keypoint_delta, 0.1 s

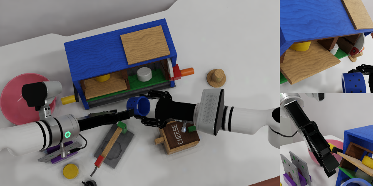R 7 826 215, -91 34 22, 23 0 97, 50. L -46 798 192, 70 62 35, 70 -70 -15, 56. Camera 947, 0 96 29, 100 0 0

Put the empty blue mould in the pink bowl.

R495499498504501509496500484 L500500500503497499497503501
